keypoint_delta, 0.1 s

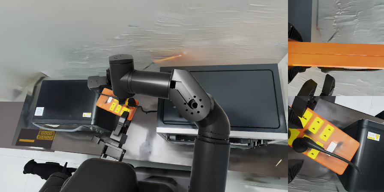R -301 825 302, -31 95 -4, -14 0 99, 58. L -286 895 227, 35 0 94, 0 -100 0, 40. Camera 1215, -21 92 33, 97 22 0

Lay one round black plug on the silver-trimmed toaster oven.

R498517499498499505499500496 L500500500500540500500460500
